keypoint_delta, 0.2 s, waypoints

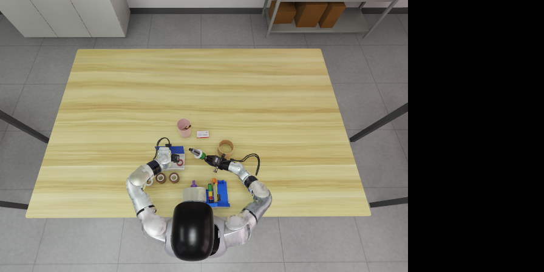R 22 1023 322, -82 39 41, -36 19 -91, 20. L -204 1043 315, -18 98 10, -4 -11 99, 42. Camera 1101, 0 92 40, 100 0 0

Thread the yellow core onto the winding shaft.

R500500500492504482507496518 L497513501500500497500500506
